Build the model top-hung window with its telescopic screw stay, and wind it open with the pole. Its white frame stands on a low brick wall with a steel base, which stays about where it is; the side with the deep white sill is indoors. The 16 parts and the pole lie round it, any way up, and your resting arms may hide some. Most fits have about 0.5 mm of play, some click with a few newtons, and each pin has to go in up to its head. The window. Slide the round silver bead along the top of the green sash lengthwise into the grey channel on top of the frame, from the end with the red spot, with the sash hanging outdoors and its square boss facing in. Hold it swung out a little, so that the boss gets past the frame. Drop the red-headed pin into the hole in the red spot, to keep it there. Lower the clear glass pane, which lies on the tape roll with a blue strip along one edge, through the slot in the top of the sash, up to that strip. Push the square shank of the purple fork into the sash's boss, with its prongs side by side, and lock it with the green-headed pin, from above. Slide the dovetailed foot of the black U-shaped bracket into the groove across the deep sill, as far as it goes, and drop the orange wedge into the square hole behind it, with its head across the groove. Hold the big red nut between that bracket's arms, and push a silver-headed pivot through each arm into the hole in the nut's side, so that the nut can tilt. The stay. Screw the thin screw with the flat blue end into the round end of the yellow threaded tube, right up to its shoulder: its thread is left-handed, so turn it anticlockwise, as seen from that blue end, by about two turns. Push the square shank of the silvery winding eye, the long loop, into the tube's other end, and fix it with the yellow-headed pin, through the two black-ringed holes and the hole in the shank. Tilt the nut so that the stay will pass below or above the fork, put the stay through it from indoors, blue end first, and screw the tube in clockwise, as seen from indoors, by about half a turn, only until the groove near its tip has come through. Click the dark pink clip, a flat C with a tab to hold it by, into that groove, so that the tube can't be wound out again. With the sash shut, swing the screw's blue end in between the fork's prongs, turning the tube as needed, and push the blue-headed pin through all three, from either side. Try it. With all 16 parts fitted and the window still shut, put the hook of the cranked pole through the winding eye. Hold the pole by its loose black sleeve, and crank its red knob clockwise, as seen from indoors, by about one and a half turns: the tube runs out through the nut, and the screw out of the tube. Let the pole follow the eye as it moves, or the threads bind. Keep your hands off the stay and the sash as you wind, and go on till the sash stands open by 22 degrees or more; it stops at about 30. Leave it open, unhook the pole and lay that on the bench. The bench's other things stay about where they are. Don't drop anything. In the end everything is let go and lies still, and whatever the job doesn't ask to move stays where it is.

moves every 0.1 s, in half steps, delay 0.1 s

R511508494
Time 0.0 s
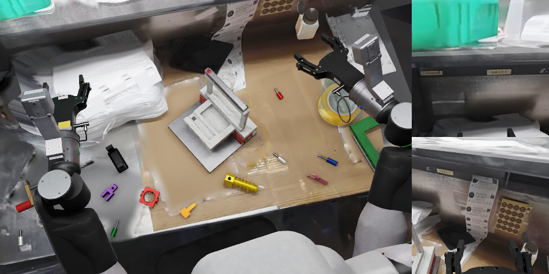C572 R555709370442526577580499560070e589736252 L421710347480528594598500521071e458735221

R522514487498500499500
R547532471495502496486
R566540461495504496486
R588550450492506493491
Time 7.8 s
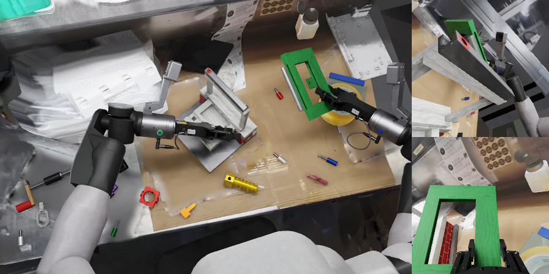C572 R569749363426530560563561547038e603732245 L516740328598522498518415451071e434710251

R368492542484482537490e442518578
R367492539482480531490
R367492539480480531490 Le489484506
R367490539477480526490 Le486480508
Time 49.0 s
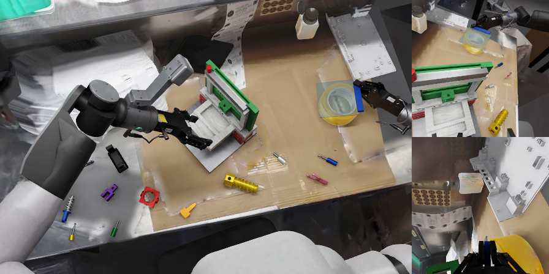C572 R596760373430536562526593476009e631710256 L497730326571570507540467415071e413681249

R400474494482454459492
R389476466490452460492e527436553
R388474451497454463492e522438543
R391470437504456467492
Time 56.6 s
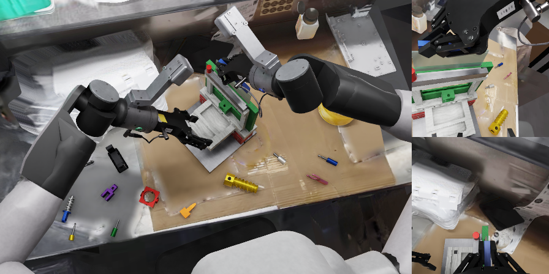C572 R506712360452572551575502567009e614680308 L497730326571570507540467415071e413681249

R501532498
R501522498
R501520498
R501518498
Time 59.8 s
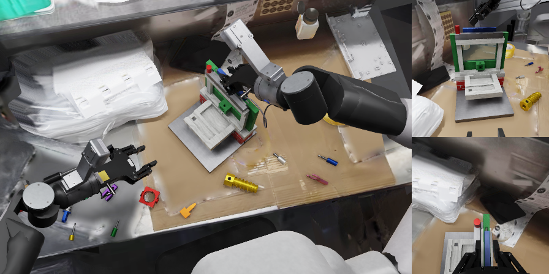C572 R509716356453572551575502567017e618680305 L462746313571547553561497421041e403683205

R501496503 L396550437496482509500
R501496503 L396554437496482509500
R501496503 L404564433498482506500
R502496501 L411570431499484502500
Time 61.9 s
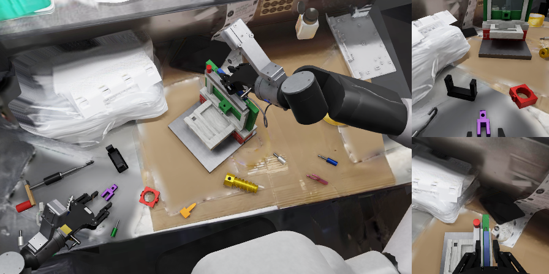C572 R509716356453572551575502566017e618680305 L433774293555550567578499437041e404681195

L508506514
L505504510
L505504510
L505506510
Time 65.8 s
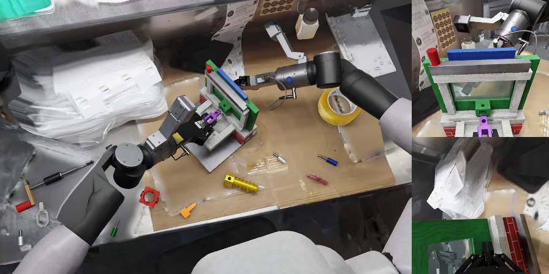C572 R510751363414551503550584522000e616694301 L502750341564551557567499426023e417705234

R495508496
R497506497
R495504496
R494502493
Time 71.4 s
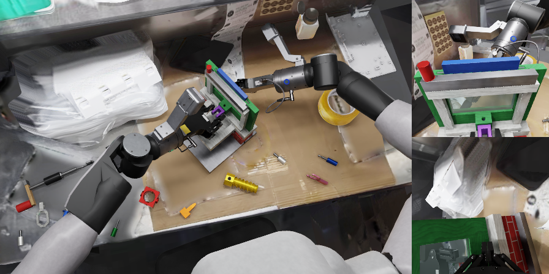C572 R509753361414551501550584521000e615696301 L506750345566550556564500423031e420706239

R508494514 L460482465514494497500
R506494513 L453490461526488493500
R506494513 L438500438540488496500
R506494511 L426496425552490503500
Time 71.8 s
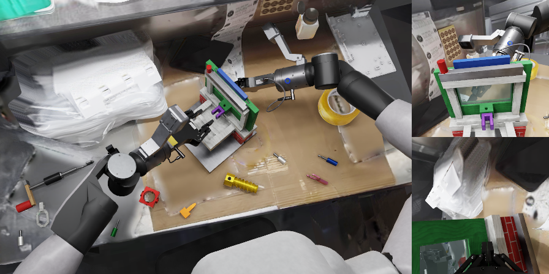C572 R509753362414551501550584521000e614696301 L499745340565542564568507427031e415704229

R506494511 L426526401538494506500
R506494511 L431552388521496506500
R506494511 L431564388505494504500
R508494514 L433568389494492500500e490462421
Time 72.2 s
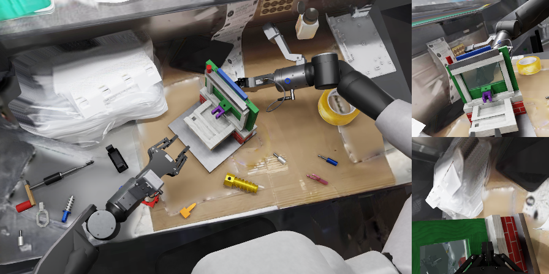C572 R509753362414551501550584521000e614696301 L484746324560522577570531436031e409700208

R505494510 L431562388487490495500e491456428
R503496508 L430558387484486492500
R502498507 L425546388480482490500
R502498505 L424540385477480487500
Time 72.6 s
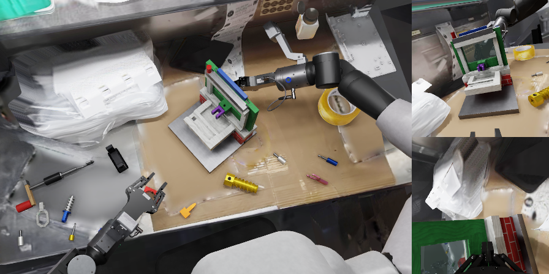C572 R510753363414551502550584522000e615696301 L470757303555524580576526440031e407691194

R502496505 L420526386475478486500
R502496505 L417516387475476486500
R502498505 L416506391475476486500
R502498505 L414504394475476488500
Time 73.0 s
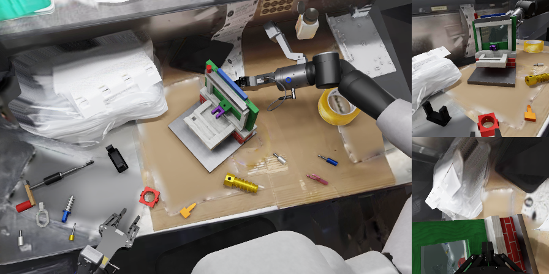C572 R510753363414551502550584522000e615696301 L454762282544531584587509451031e405675187

R502498505 L432526420475486499500
R502498505 L449550444474494507500
R502498507 L470548473480500507500
R502498505 L485540490487502506500
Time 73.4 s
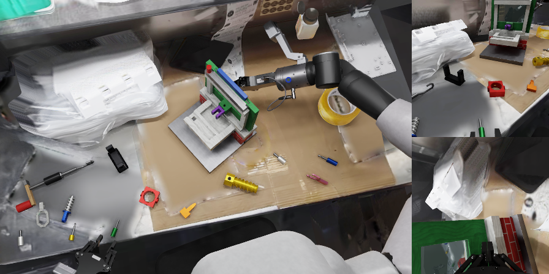C572 R510752363414551502550584522000e615696301 L439768266535546581592499460031e405664185

R501498503 L495520502
L500504504
hold
hold
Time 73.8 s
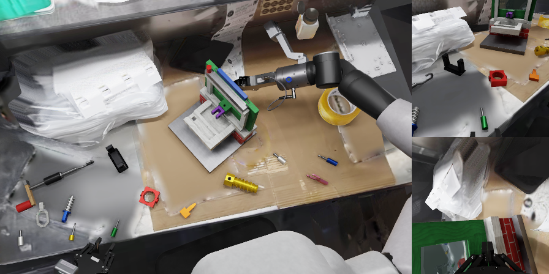C572 R510752363414551502550584522000e615696301 L438772265535550579592499460031e405665185

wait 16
L501502503500496500500
L503506508500492500500
L512510513500484500500
L518514515500482500500
L518510509501488498500
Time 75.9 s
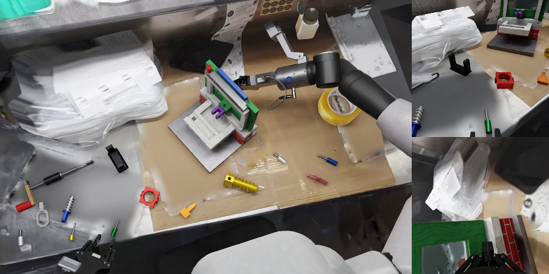C572 R510752363414551502550584522000e615696301 L438773268528550582595501468031e405667186

L512510509
L507510509
L506510513
L501504509
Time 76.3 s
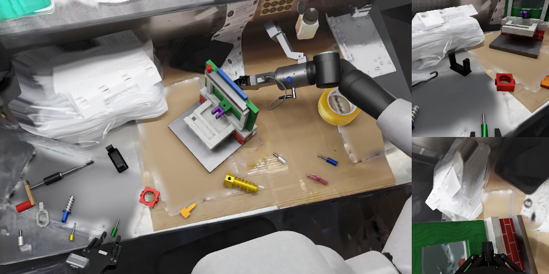C572 R510752363414551502550584522000e615696301 L440775270525550583596500471031e405670186

L501506509
L503508510
L503506510
L502504507
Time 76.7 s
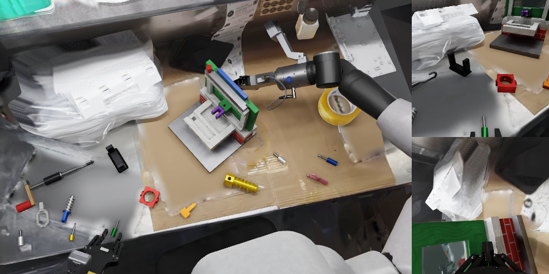C572 R510752363414551502550584522000e615696301 L441776271525550583596500471031e405672186

L500502504500500500470
L499502502500500500470
L499500502500500500482
L499500502500500500491
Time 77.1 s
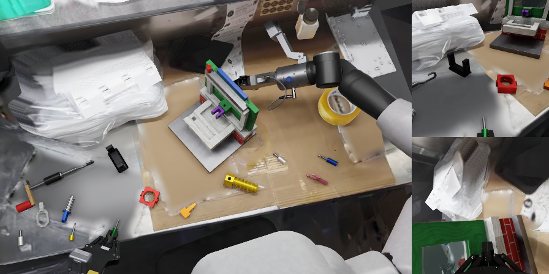C572 R510752363414551502550584522000e615696301 L441776272525550583596500471010e405673186

L500500500500500500491
L500500500500500500491
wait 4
R513498499502502501500 L500498500
R525498497504502500500 L500494500
R555498485510502495500 L500484500
R578496474517504494500 L500476500
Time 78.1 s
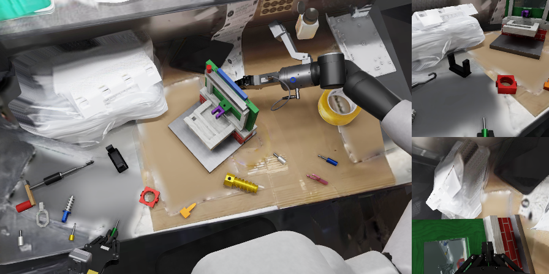C572 R512751364414551504550584523000e617695300 L441776272525550583596500471010e405672186

R589498442515500484500 L507462509512512502491
R584502408509494476500 L515452516526522506491
R558498387499486480500 L528444534539536511491
R540502378491480484500 L540440547548546514491
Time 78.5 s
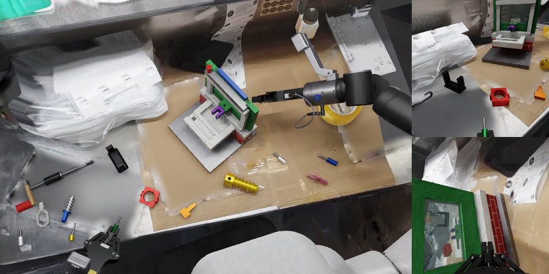C572 R529750351420559509558575532000e632683289 L444766274535540585591507460010e405671186

R519498377488474493500 L545438560554548516491
R506488383488472504500 L548444564553548518491
R474480396495472513500 L551448569552550520491
R446478406502476518500 L551450573553548523491
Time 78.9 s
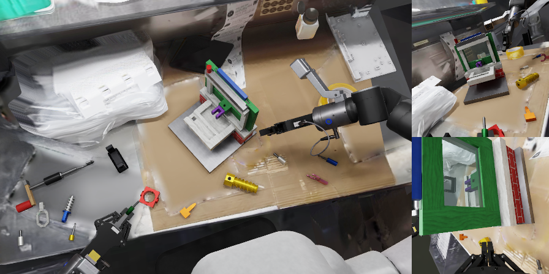C572 R531747328421560491553576538000e637676284 L455755285562516577569535437010e405680189

R433478429504482517500 L552452576554548527491
R435480445506488513500e492530503 L555452575552548526491
R453486467505494508500e493526502 L554454576553546529491
R468492473502496507500 L556458577552546531491
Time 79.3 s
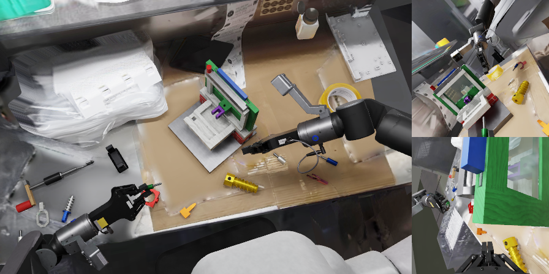C572 R520742317417553485542579546000e637678284 L466747295582506557540565435010e407693198

R486500486 L554460576552544533491
R494500493 L554460576553544535491
L558462573550544538491
L556468571551546545491e508436640
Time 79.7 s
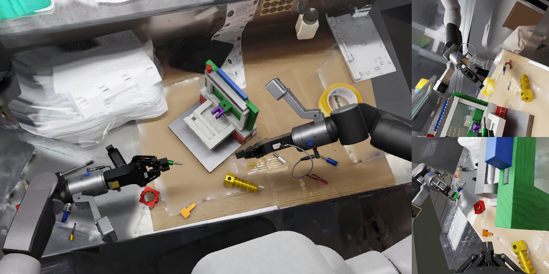C572 R516741314415550484538579547000e636680284 L479740310595513528499592461010e410698222

L556464573551544545491
L555472568549540545491
L558472567549538545491
L558474567547536544491e538440590
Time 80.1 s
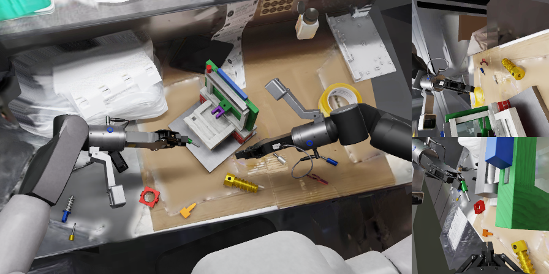C572 R516741314415550484538579547000e636680284 L489737323591540508460592501010e414688245

L557476565549534546491e537424583
L550486560549532551491
L549490555549532551491
L551494552549530551491
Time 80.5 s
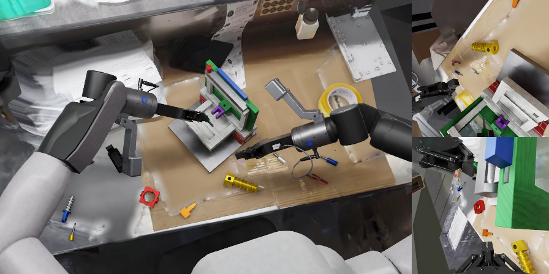C572 R516741314415550484538579547000e636680284 L499734336574567507437566541010e422677260

L549502546548528553491e542432546
L546508543548526553491e544434541
L531516531540520545491
L525520518534516534491
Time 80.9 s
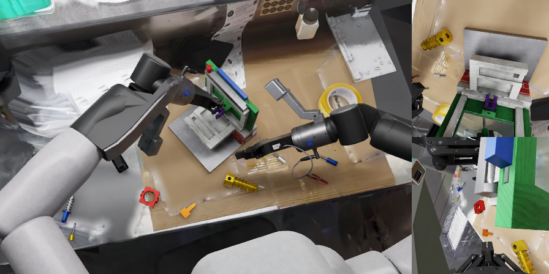C572 R516741314415550484538579547000e636680284 L507735346548585523430521568010e430666269

L514520508521510523491
L513514501512508513491e514482509
L504508501506504507491e509482505
hold
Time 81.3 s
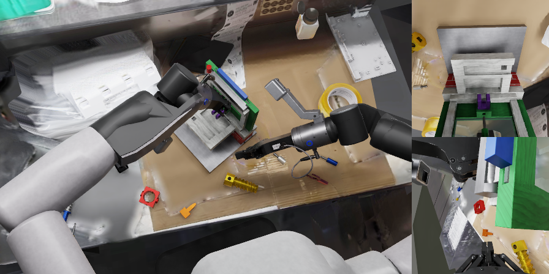C572 R516741314415550484538579547000e636680284 L510738348537587533433501574010e433664271

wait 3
L503502499
L503504499
L503506499
L501508498
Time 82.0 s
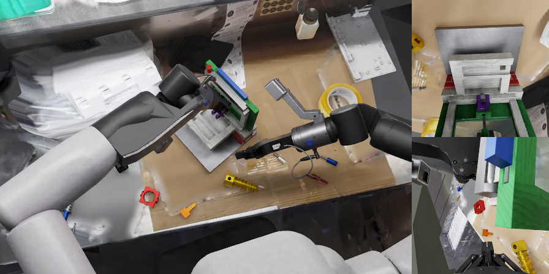C572 R516741314415550484538579547000e636680284 L510738349537587533433500574010e433663272

L501510498
L500510500
L498508499e504488501
L498506499e502486501
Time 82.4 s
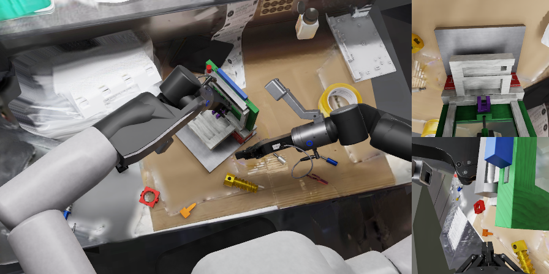C572 R516741314415550484538579547000e636680284 L510739349537587533433500575010e433663272

L498504499
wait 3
L500504500
L500510500
L500516500501500498491
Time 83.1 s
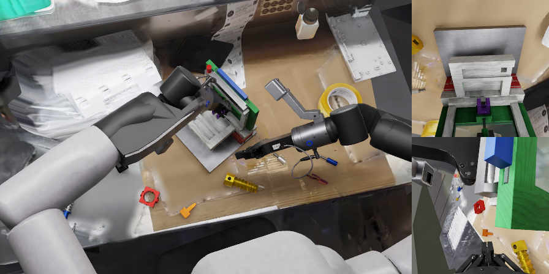C572 R516741314415550484538579547000e636680284 L510740349537587533433500574010e434662272

L501518498
L499518497
L499516497
L499518497499500497491
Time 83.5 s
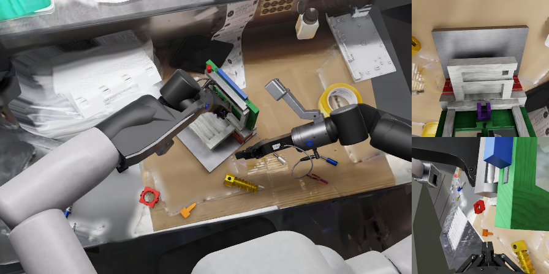C572 R516741314415550484538579547000e636680284 L510743349537587534433500574010e434663272

L499514497
L499512497
L499506497
L501504498
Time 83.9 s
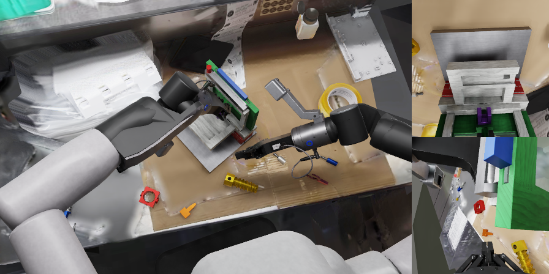C572 R516741314415550484538579547000e636680284 L510745349538586533433501574010e433664272

L499504497
L499504497
L499504497
L499504497
L499504497
L499504497
L499504497
L499504497
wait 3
L499504497500500500514
L499504497500500500510
L500502500500500500508
L500496504
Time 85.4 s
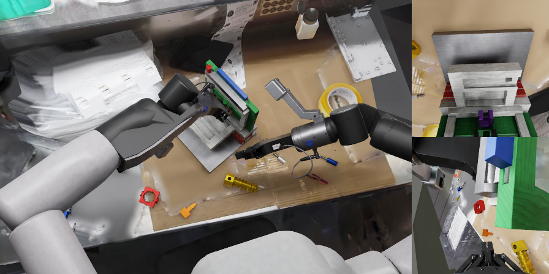C572 R516741314415550484538579547000e636680284 L510746348539586533433501575019e433665272

L500496504
L500494504
L497488503
L494482500
L487464495
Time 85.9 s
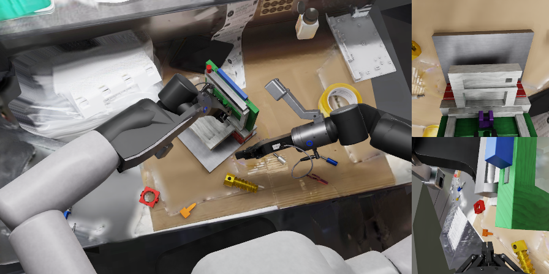C572 R516741314415550484538579547000e636680284 L510746347538586533433501575019e433664271

L484452492
L475452488496486494500
L468458483487474489500
L453466478477460483509
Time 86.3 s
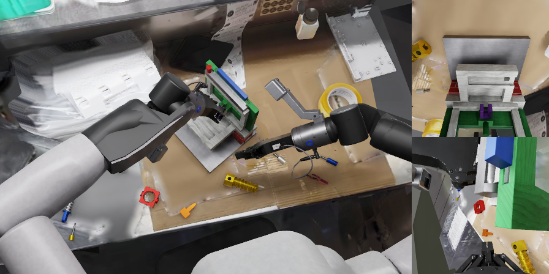C572 R516741314415550484538579547000e636680284 L506739344539587532429506570019e428662267

L444474472473450477509
L433484468471446476506
L430490465469446475500e451490445
L427496468467444474500e454486442
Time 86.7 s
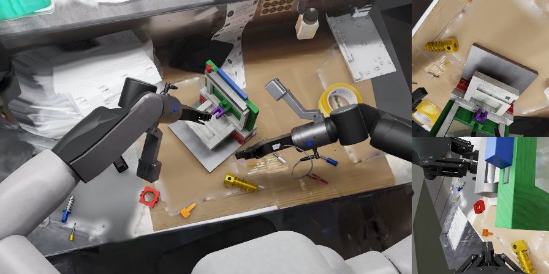C572 R516741314415550484538579547000e636680284 L495735337543586527413532537028e418664259

L418502469466442476500
L418508469467440474500
L420510467467440474500
L421514466464442476500
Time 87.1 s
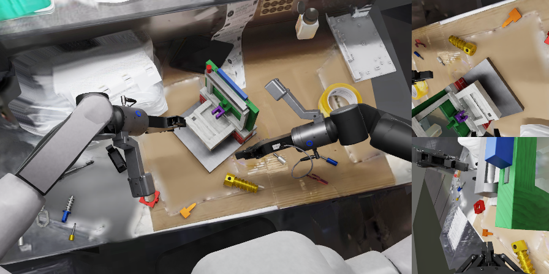C572 R516741314415550484538579547000e636680284 L481736330549584524416553489028e410663246

L422520464464442476500
L423524466465440474500
L424526464465442474500
L426528465464442476500
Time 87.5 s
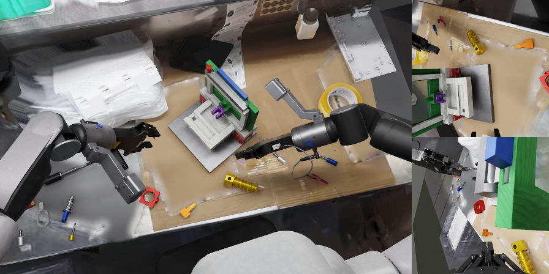C572 R516741314415550484538579547000e636680284 L466740322555580525441558443028e404665234

L426530470464440476500
L428534470464440476500e488522442
L429538468465442474500e491524445
L434540471465442474500
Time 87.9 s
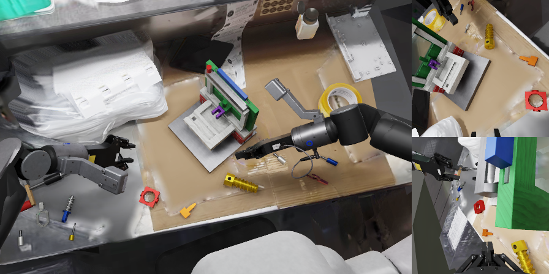C572 R516741314415550484538579547000e636680284 L453747316559576528483546413028e401668223

L435544473463440473500
L444548474463442473500
L447552476464444476500
L461550483469452480500
